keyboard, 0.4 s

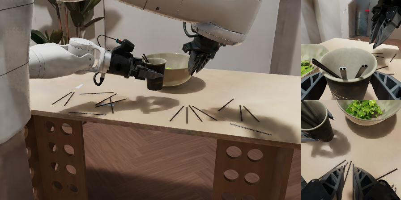R 138 326 1019, -22 90 38, 87 0 50, 15. L 21 346 1071, 95 25 16, 16 0 -99, 63. Camera 450, 0 38 92, 100 0 0

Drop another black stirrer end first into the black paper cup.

R> d18 f50 s8 k7 e1 l4 L> x10
